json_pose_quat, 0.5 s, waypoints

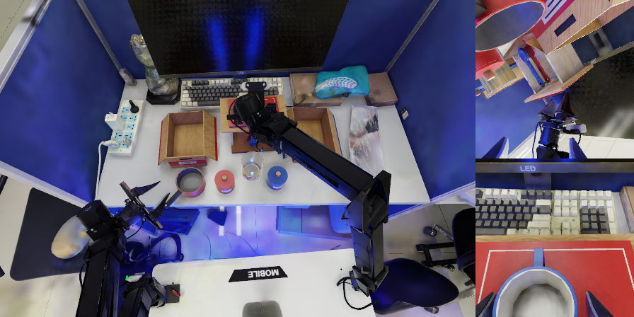R 519 -27 206, 82 -1 -57, -1 -100 0, 61. L 282 270 152, 72 -63 -30, 67 53 52, 40. Camera 36 48 833, 44 -2 -90, -7 -100 -2
{"right": {"position": [0.519, -0.027, 0.206], "rotation": [0.003, 0.886, -0.005, 0.464], "gripper": 0.061}, "left": {"position": [0.282, 0.270, 0.152], "rotation": [0.592, 0.485, 0.642, -0.042], "gripper": 0.040}}

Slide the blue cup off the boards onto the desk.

{"right": {"position": [0.521, -0.023, 0.202], "rotation": [0.000, 0.886, 0.004, 0.463], "gripper": 0.036}, "left": {"position": [0.292, 0.270, 0.182], "rotation": [0.527, 0.640, 0.518, 0.210], "gripper": 0.041}}
